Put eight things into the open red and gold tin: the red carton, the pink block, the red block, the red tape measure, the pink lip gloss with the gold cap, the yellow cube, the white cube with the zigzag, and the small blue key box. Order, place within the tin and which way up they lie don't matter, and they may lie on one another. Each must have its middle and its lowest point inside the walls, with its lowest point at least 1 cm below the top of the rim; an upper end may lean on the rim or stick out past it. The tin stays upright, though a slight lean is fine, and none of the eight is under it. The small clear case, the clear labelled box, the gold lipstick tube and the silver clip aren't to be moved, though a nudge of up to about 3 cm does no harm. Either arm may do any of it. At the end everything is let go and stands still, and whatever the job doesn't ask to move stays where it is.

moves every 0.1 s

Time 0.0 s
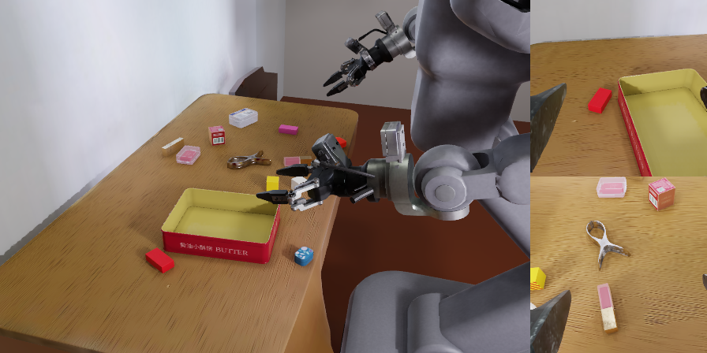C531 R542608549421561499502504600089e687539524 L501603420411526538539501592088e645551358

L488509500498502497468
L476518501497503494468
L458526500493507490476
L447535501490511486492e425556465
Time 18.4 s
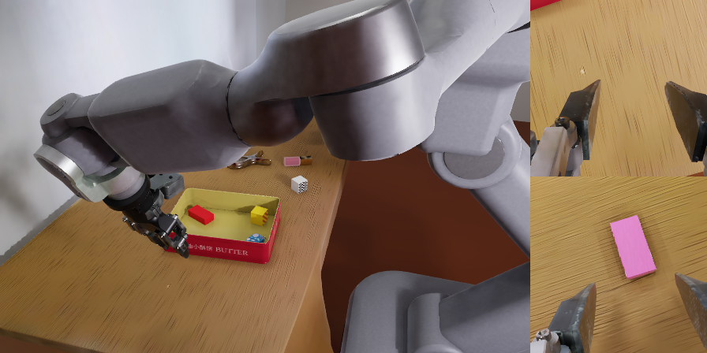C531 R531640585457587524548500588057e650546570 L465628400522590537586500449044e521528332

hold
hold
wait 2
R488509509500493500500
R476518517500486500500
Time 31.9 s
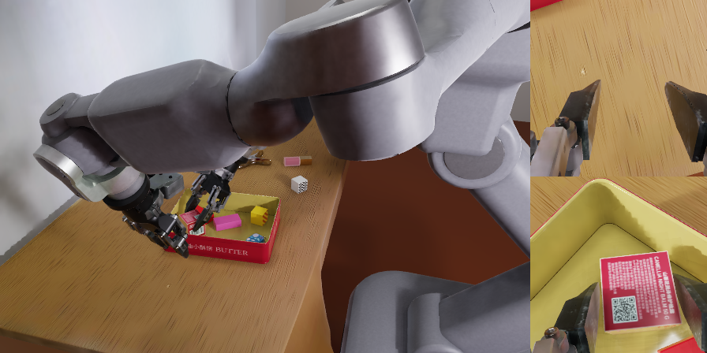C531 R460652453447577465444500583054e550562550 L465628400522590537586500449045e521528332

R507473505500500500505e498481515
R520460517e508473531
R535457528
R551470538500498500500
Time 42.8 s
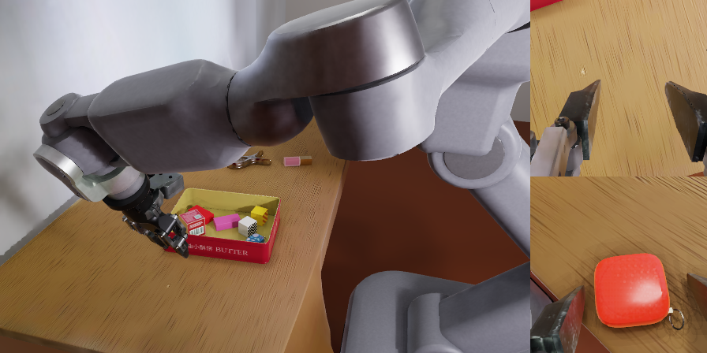C531 R558657566446577467448500585067e629513586 L465628400522590537586500449045e521528332

R500500501500500500461
R500500500500500500470
R500501499500500500487
R496490494500500500487
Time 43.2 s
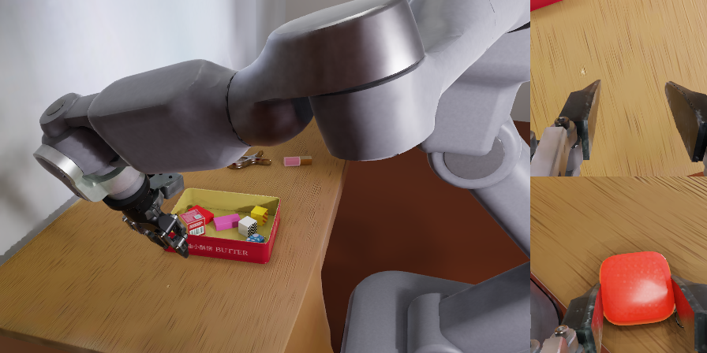C531 R558657566446577467448500585046e630513586 L465628400522590537586500449045e521528332

R492480487500500500487
R478473470
R467472455
R459474441499498502490
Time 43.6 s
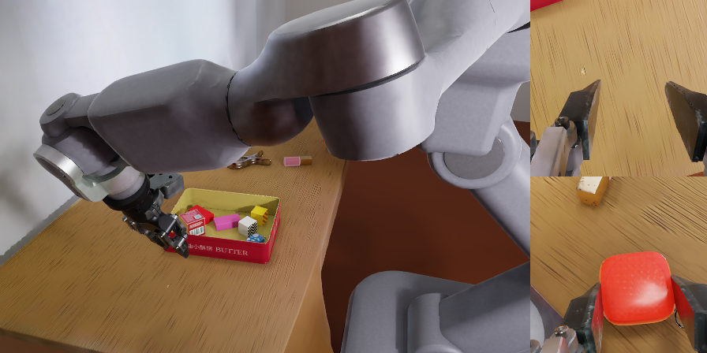C531 R550649554447578468449500586046e632510585 L465628400522590537586500449045e521528332

R458477438499498502490
R457481436499498502490
R457483434498498502490
R457485434498498502490
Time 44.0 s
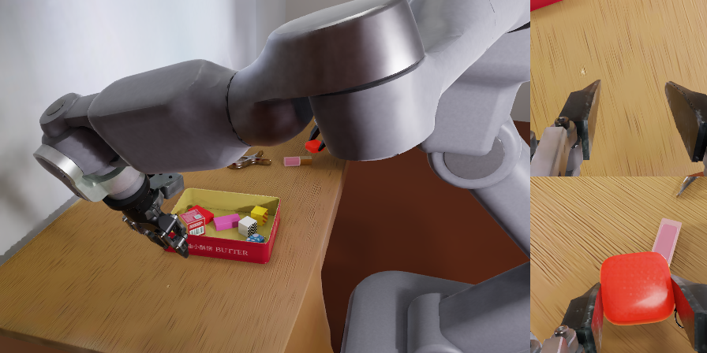C531 R535644531447578468448500585046e627517586 L465628400522590537586500449045e521528332

R457486434499498501490
R457487433499497501490
R456487432498497502490e468551497
R457489434498498502490e467557492
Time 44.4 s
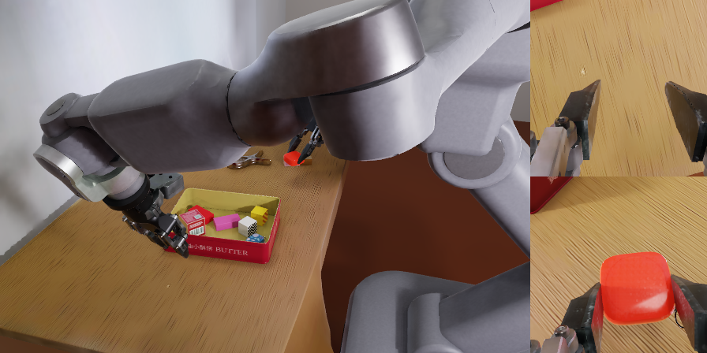C531 R518641507447578467446499584046e613533586 L465628400522590537586500449045e521528332

R459491434
R460492434
R458493435499498502490
R456495437
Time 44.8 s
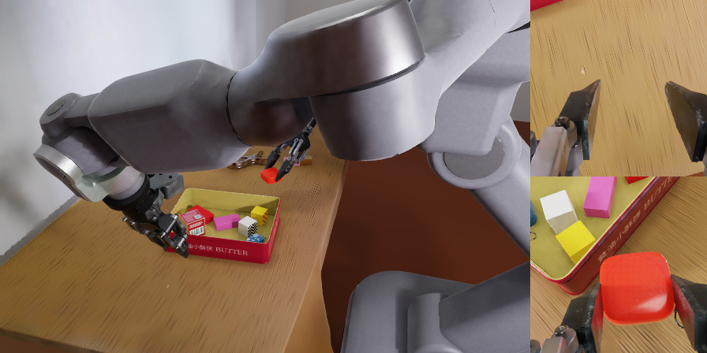C531 R503640482447578466445500584046e595555578 L465628400522590537586500449045e521528332

R457496437
R457499438499498501490
R457501438
R459509444
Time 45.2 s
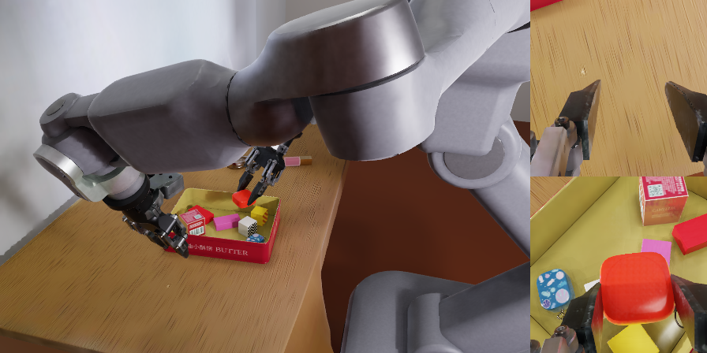C531 R487641458448577464444500583046e575570562 L465628400522590537586500449045e521528332

R462514447e450514455
R474526464e461505467
R483533479
R493533494
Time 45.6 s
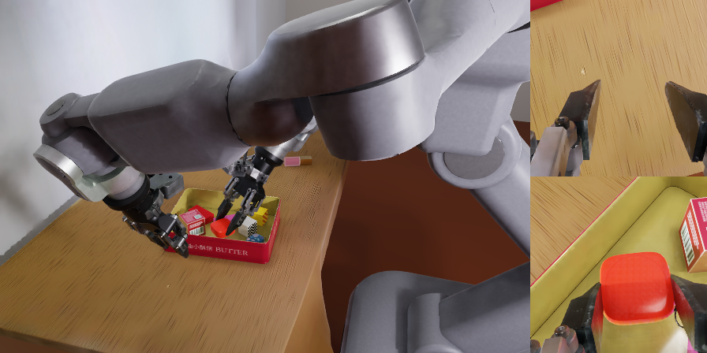C531 R478651444447577464444500583046e562574550 L465628400522590537586500449045e521528332

R498527498
R499514501e492495498
R501505500e492493501
R498499501
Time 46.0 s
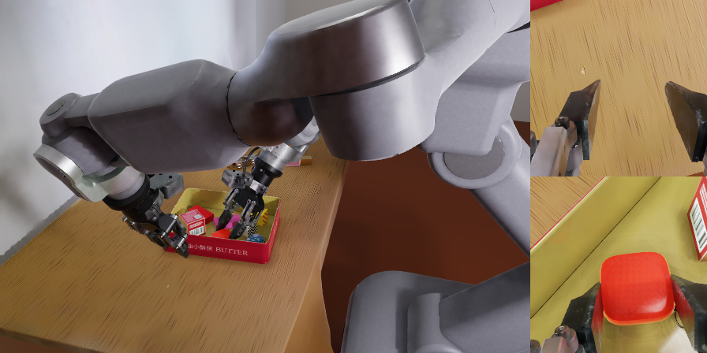C531 R478656444447577464444500583046e560573548 L465628400522590537586500449045e521528332

R498499500
hold
R499499499
hold
hold
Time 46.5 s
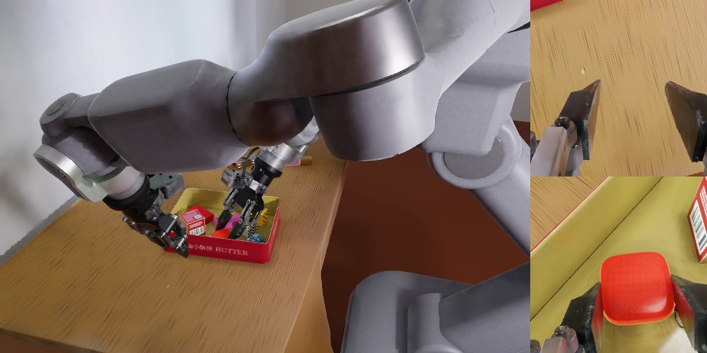C531 R478656444447577464444500583046e560573548 L465628400522590537586500449045e521528332

hold
hold
R500499500500500500519
R500499500500500500519
R502486504500500500516
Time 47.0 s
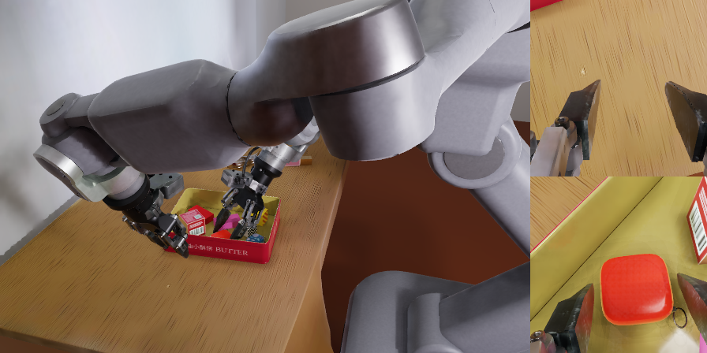C531 R478655444447577464444500583061e560572549 L465628400522590537586500449045e521528332

R505473508500500500505e493480516
R513463528501502499500e503472532
R523461545502504498500
R532470556502506496500
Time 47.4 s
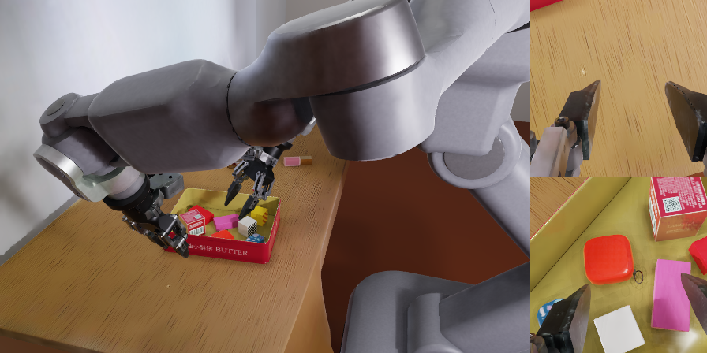C531 R485643457449580468448501585064e564564561 L465628400522590537586500449045e521528332

R535475558502507495500
R537483562502509494500e536467541
R537487562502510494500e537464538
R537492564504509494500
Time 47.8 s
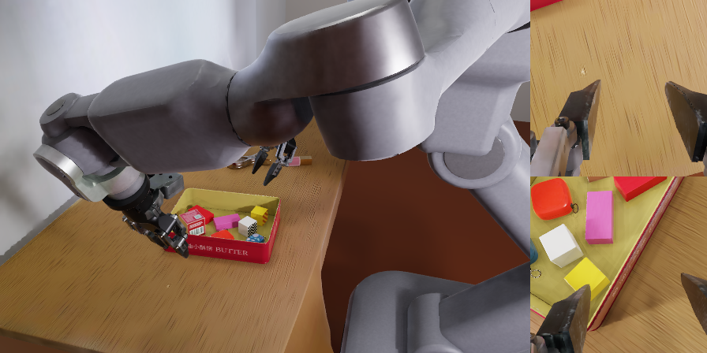C531 R500637481452585477459502591064e579552576 L465628400522590537586500449045e521528332

R538494563503510493500
R539497564503510492500
R538498565504510493500
R538501565503510493500
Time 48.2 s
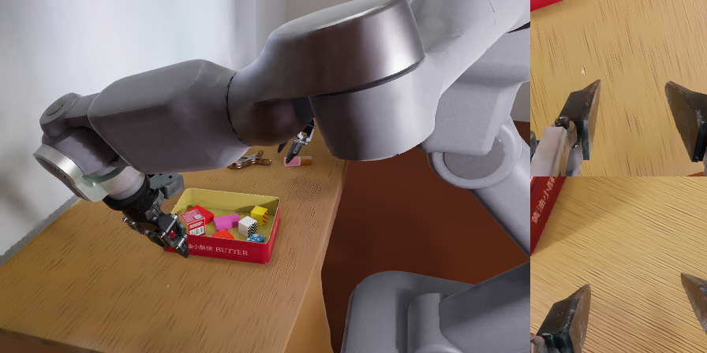C531 R513636503458590486471502596064e595540585 L465628400522590537586500449045e521528332

R539503564503510493500
R538506565503509494500
R539508561503508494500
R532509551503507495500
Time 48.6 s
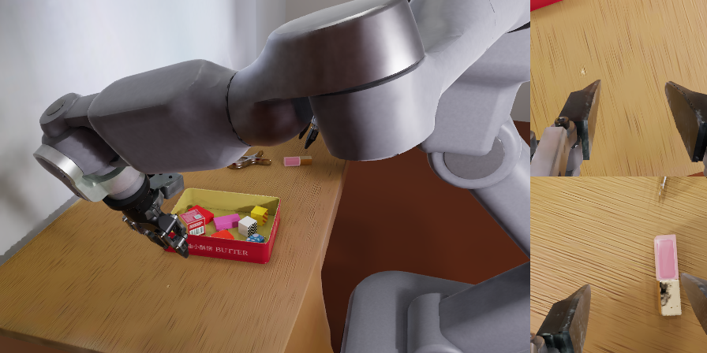C531 R528638527465593493483501599064e615526588 L465628400522590537586500449045e521528332

R524509540502505497500
R513506522
R506503510
hold
